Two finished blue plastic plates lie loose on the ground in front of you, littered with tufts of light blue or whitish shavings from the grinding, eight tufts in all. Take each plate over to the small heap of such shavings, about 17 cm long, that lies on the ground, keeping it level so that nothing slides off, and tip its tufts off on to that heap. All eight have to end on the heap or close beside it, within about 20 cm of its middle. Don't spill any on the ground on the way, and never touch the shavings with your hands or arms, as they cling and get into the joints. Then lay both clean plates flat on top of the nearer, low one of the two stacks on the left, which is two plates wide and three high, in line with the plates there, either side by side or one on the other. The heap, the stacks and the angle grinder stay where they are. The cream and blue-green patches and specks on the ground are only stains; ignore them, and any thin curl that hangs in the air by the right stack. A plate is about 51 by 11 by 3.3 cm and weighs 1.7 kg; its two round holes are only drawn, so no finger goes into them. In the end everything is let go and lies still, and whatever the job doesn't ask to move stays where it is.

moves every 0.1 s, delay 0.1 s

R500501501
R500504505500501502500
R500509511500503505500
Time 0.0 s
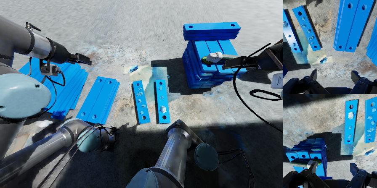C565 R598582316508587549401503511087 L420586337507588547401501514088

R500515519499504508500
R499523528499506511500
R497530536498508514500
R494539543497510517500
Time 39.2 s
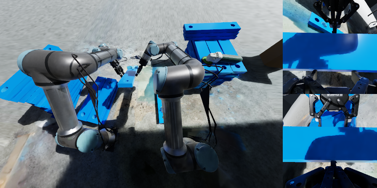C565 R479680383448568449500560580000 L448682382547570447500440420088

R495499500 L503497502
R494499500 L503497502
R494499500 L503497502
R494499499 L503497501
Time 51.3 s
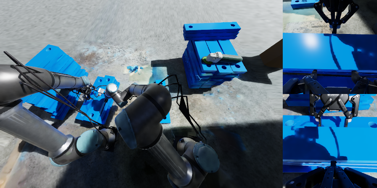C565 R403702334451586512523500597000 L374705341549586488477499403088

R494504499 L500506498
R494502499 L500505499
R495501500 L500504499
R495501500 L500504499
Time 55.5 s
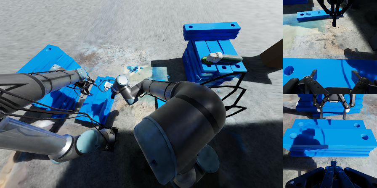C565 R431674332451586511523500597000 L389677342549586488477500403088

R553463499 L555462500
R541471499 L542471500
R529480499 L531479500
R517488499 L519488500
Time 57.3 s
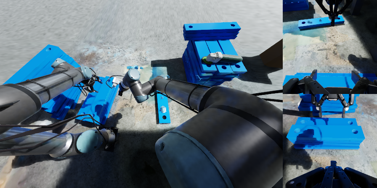C565 R449666334452587512523499597000 L403667342549586488476500403088

R587539544500497493500
R605547547499496493500
R586538536499496494500
R597541534499495495500
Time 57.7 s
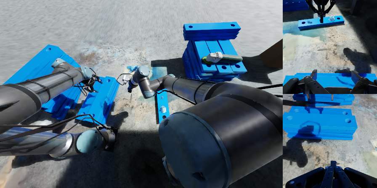C565 R470675345456589511520498598000 L403667342549586488476500403088

R608544530498495495500
R625549526498494496500
R602540519498495497500
R609541512497494498500
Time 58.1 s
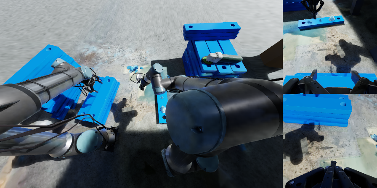C565 R492684351459591509516498599000 L403667342549586488476500403088

R614542504497494499500
R625544496497493500500
R599535494498495501500
R600535487498494502500
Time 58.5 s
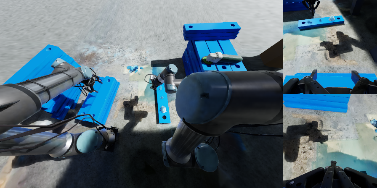C565 R523695353460592504510500599000 L403667342549586488476500403088

R597534480498495504500
R600534474499494505500
R598533468499494506500
R590530465500495507500
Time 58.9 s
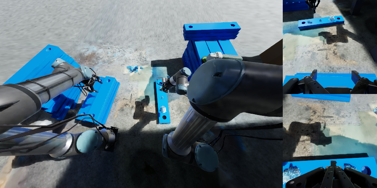C565 R544702349458591502506501600000 L403667342549586488476500403088

R578526465501495507500
R564521467501496507500
R549517472501497506500
R534512479501498505500
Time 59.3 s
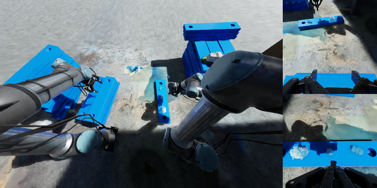C565 R565708340452588500502501600000 L403667342549586488476500403088

R521508486501499503500
R512505492
R506503495
R502502497
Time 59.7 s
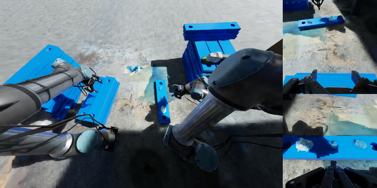C565 R570710337450587501501500600000 L403667342549586488476500403088

R501502499
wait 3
L502501502
L508506507500500502500
L519512516500499503500
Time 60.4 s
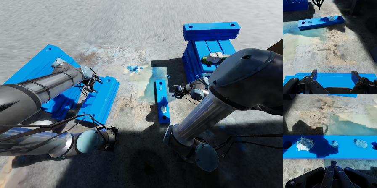C565 R570710337450587501501500600000 L403667342549586488477500403088

L533521525499499504500
L549529534499498506500
L565537541499497507500
L582543545500497507500
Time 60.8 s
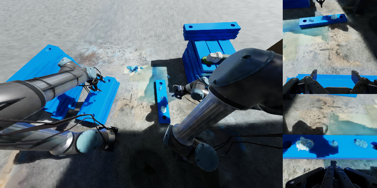C565 R570711337450587501501500600000 L409671348546588488478499403088

L598548545501496507500
L614552542502495506500
L592540530502496505500
L602542523502495504500
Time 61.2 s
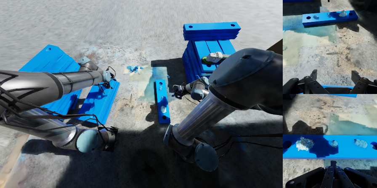C565 R570710337450587501501500600000 L434684360541591491482498402088

L613543515502494503500
L629546507502494501500
L605537502502495500500
L613537492502495499500
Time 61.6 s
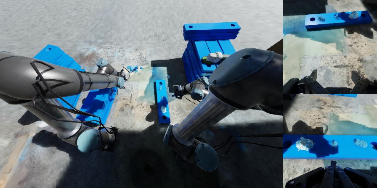C565 R570710337450587501501500600000 L461694363539592494486500401088

L617537482502494498500
L626539470502493496500
L600530473501495497500
L600529464500495495500
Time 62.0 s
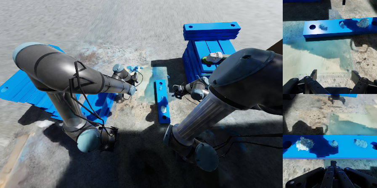C565 R570710337450587501501500600000 L485701360541591498491501400088

L596527457500495494500
L596526450499495494500
L591525446498495493500
L580521447498496494500
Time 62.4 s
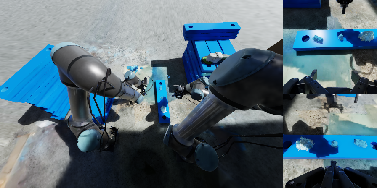C565 R570710337450587501501500600000 L511709349545589500496502400088

L565517453498496494500
L547512464498497496500
L530508475499498497500
L517505485
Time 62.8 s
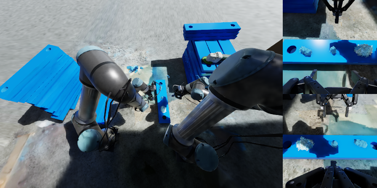C565 R570710337450587501501500600000 L525712340549587500499500400088

L509503492
L504502495
L502501497
L501501498
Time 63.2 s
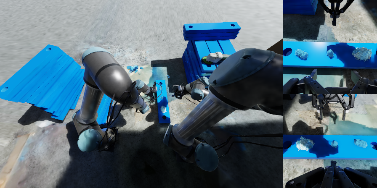C565 R570710337450587501501500600000 L528713337550587500500500400088

L501501498
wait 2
R499506499 L501506499
R499512499 L501512499
R499518499 L501518499
R498521499 L501520500
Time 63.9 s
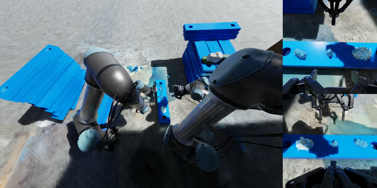C565 R570712337450587501501500600000 L528715337550587500500500400088

R498523499 L501522500
R498524499 L502523500
R498525499 L502523501
R498524499 L502523501
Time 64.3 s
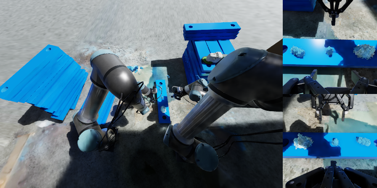C565 R570717336450587501501500600000 L528721336550587500500500400088

R497524500 L503523501
R496525500 L503523501
R496524500 L504523501
R496522501 L504521501
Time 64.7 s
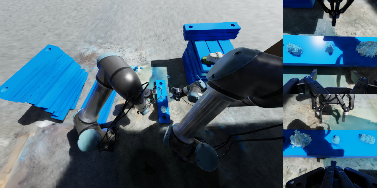C565 R569723336450587501501500600000 L528726337550587500500500400088

R496521501 L504519501
R496519501 L505517500
R496517501 L505516500
R495516500 L506515500
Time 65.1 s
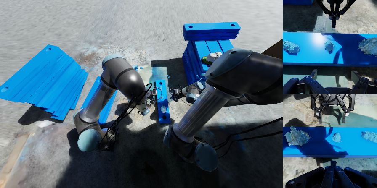C565 R568728336450587501501500600000 L529731336550587500500500400088

R494515500 L507514501
R495511500 L505510501
R494510501 L506509501
R494509501 L506508501
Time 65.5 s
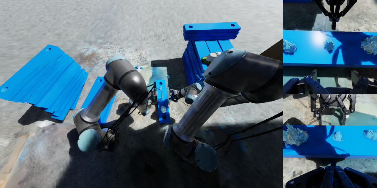C565 R567731336450587501501500600000 L531734336550587500500500400088

R495507501 L505506501
R495506501 L506505501
R495505501 L506504501
R495504501 L506503501
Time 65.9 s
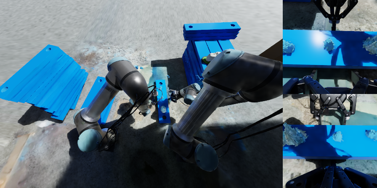C565 R566732336450587501501500600000 L532735336550587500500500400088

R495503500 L505502501
R496502500 L505501500
R496501500 L504500500
R497500500 L503499500
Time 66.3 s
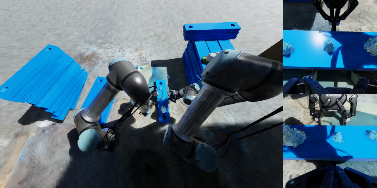C565 R565733336450587501501500600000 L533736337550587500500500400088

R497499500 L503498501
R497499500 L503497501
R497498500 L503496501
R497498500 L504495501
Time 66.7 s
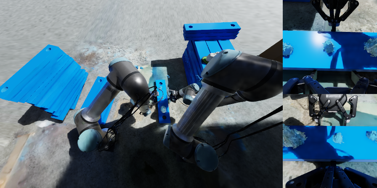C565 R564733336450587500501500600000 L534736336550587500500500400088

R498498500 L504494502500501499500
R498498499500500501500 L505493502
R498498499 L505492502
R498498499 L505492502
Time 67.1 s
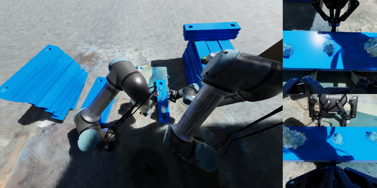C565 R564732336450587501501500600000 L534736336549587499499500400088

R497497499 L505491502
R497496500 L505491502
R496494500 L505489502
R496493499 L506487502
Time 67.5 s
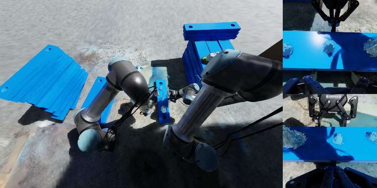C565 R564732336450587501501500600000 L534735336549587499499499400088

R496492499 L506486502
R496492499 L506486502501500497500
R496494499 L505488502
R496496499 L505489502
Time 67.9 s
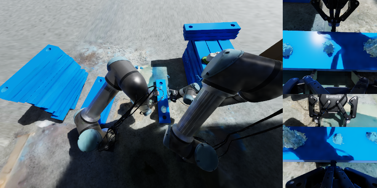C565 R564730336450587501501500600000 L534734336549587499499499400088

R496497499 L505491502
R496498499 L505492503
R496498499 L506492503
R496499499 L506492503
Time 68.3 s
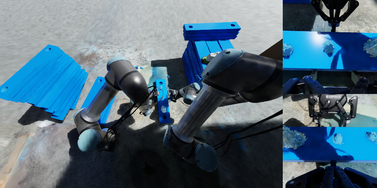C565 R564730336450587501501500600000 L534733336550587499499500400088

R496499499 L505493503
R496499499 L505493503
R496499500 L505492503
R495498500 L505492503
R494497500 L503490503
R493496501 L502489504
R491494501 L500487504
R489492502 L499486505
R487490502 L497484506
R486488503 L495482506
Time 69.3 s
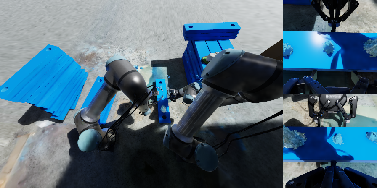C565 R563728337450587501501500600000 L533732337550587499499500400088

R484486504 L493481507
R482485504 L491479507
R480485505 L489480508
R479486505 L488480509
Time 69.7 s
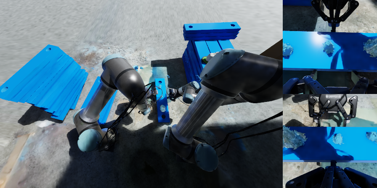C565 R560726338450587501501500600000 L530729338550587499499500400088

R477488506 L486482509
R477489507 L485484510
R475492507 L484486510
R474494508 L483488511
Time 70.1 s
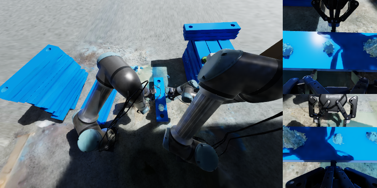C565 R556723339450587501501500600000 L526726339550587499499500400088

R473495508 L482490511
R473496508 L482491511
R473497508 L482491511
R473498508 L482492511
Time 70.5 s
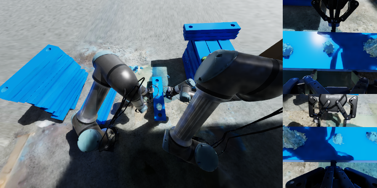C565 R550722341450587501501500600000 L520725341550587499499500400088

R473498508 L481493511
R473499508 L482493511
R473499508 L481493511
R473499508 L481493511
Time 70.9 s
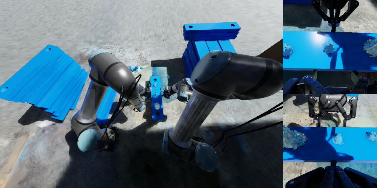C565 R545721344450587501501500600000 L515725343550587499499500400088

R472499508 L481493511
R473499508 L481493511
R473500508 L481494511
R473500508 L481494511
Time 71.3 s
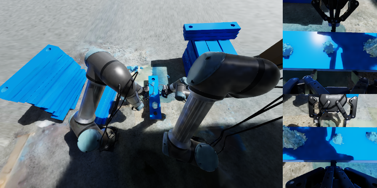C565 R540721346450587501501500600000 L510725345550587499499500400088

R473500508 L481494511
R473499508 L481494511
R473499508 L481493511
R473499508 L481493511
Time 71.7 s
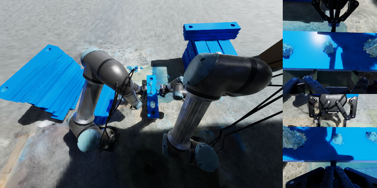C565 R535721347450587501501500600000 L505725347550587499499500400088

R472499508 L481493511
R473499508 L481494511
R473499508 L481494511
R473499508 L481494511
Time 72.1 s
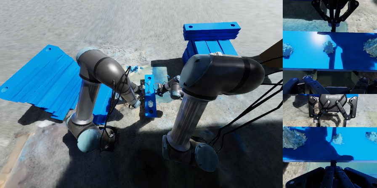C565 R530721349450587501501500600000 L499725349550587499499500400088

R472499508 L480494511
R473499508 L481494511
R472499508 L481494511
R472499508 L481494511
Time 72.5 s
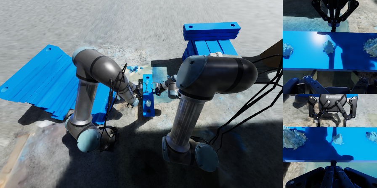C565 R523721352450587501501500600000 L493725351550586499499500400088

R472499508 L480494511
R473499508 L481493511
R472498508 L481493511
R473497508 L481492511
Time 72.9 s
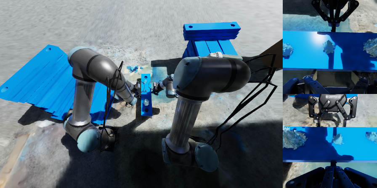C565 R519721354450587501501500600000 L489725353550587499499500400088

R472497508 L480492511
R473496508 L481491511
R473495508 L481490511
R474493508 L482488511
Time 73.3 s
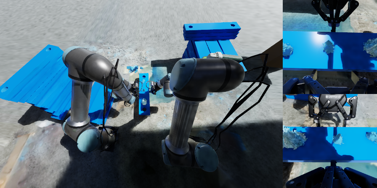C565 R513721355450587500501500600000 L483724355550587499499499400088

R475491508 L483486511
R475489508 L484484511
R476487508 L484482511
R476484508 L484480511
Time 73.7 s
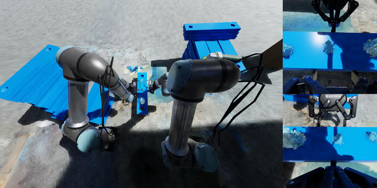C565 R508719358450587500501500600000 L478722357550587499499499400088

R475481508 L483478511
R474479508 L482476511
R472477509 L480474511
R471475509 L479473512
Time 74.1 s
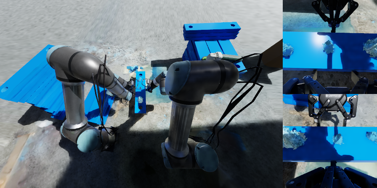C565 R503716359450587500501500600000 L473719359550586499499499400088

R468473510 L477471513
R467472510 L475470513
R466471511 L474469514
R465470511 L473468514
